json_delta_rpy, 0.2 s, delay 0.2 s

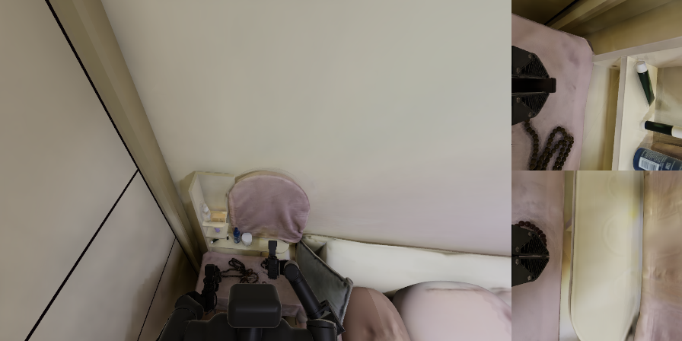R 430 -97 65, 47 2 -88, 3 -100 -1, 2. L 346 224 62, 73 8 -67, 12 -99 1, 17. Camera -56 3 1339, 69 3 -72, 8 -100 4

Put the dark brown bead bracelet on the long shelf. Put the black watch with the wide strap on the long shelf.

{"right": {"position": {"x": 0.2, "y": -0.1, "z": 0.9}, "rotation": {"roll": 0.1, "pitch": -0.1, "yaw": 0.0}, "grip": 0.00}, "left": {"position": {"x": 0.6, "y": 0.7, "z": 1.7}, "rotation": {"roll": -0.1, "pitch": 0.0, "yaw": 0.0}, "grip": 0.05}}
